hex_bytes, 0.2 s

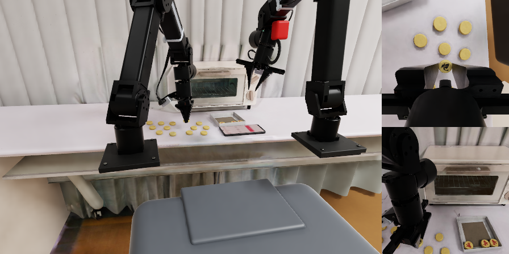R 224 191 794, -25 96 -15, -90 -17 41, 22. L -14 312 792, 10 99 -14, -11 -13 -99, 25. Camera 352, 0 40 92, 100 0 0

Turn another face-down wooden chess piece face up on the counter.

7F87F87F97F97FB80AB9A7C677F8CC89A78D793BF5
